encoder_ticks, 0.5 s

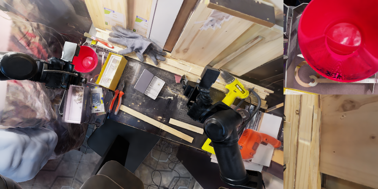R joints -41 -23 58 -91 -81 48 -48, 503 -8 83, 56 22 -80, 37 -93 0, 64. L joints -46 103 -92 -126 133 24 43, 174 411 78, 0 1 -100, 41 -91 -1, 20. Camera 291 137 718, 1 0 -100, 61 -79 1
1585,1789,2710,1016,1130,2590,1497,64,1520,3214,1001,611,3561,2320,2541,20

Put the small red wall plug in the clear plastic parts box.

1585,1789,2710,1016,1130,2590,1497,53,1528,3187,992,637,3562,2321,2536,19
